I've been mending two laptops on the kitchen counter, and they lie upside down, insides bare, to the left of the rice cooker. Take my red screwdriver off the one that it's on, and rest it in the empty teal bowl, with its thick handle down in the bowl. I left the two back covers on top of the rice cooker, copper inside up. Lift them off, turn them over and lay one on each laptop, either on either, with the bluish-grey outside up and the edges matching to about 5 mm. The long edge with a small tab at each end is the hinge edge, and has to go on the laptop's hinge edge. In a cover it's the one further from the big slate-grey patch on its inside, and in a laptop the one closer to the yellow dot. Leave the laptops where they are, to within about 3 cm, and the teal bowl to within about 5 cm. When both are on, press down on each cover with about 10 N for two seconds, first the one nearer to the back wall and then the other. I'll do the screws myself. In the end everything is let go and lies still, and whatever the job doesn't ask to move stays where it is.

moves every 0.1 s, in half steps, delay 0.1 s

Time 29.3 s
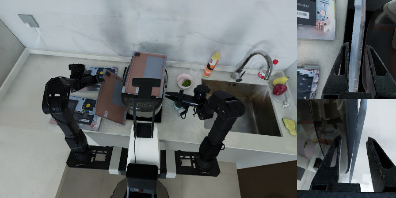C562 R526687360407513535486401501032 L431702393549567556581441500018

L509492502500500500483
L500498502500500500484
L498500500500500500492
L500498500500500502492
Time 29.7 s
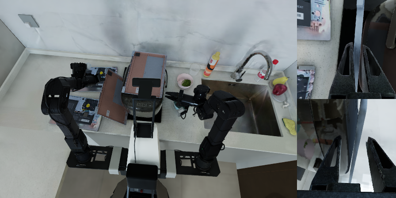C562 R526687360407513535486401501032 L433701393549567556581441500009

L500498502500500502492
hold
hold
hold
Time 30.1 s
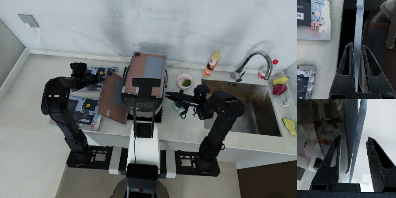C562 R526687360407513535486401501032 L433701393549567556581441500008

hold
L500502500501500498508
L502504500
L506508499501502496500
